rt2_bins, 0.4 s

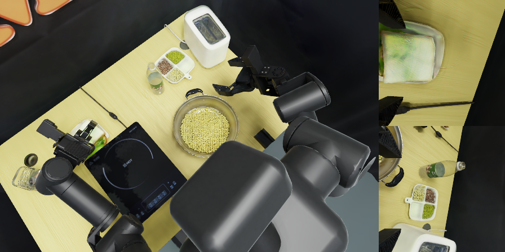R 373 -335 235, 78 22 -58, 28 -96 1, 108. L 581 199 81, 50 -10 -86, 20 -96 22, 108. Camera 122 33 984, 22 -19 -96, -66 -75 0

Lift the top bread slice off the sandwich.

0 128 128 128 128 128 128 0 130 129 124 128 128 128 0
